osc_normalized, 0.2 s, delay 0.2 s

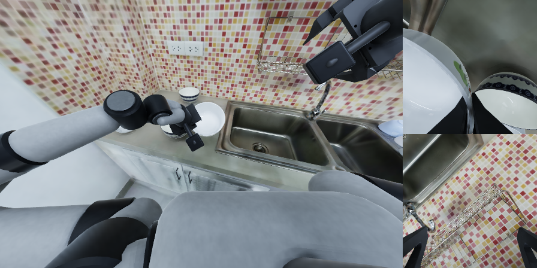R 368 -206 383, 79 -6 -61, 51 62 59, 89. L 397 102 144, 49 -22 -84, -30 86 -40, 4. Base. Camera 65 61 442, 70 1 -71, 1 -100 0

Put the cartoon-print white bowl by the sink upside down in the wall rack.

[0.060, 0.051, 0.010, 0.148, 0.091, -0.110, -0.97, 0.080, -0.066, 0.080, -0.019, -0.208, -0.062, 1.00, 0.000, 0.000, 0.000]
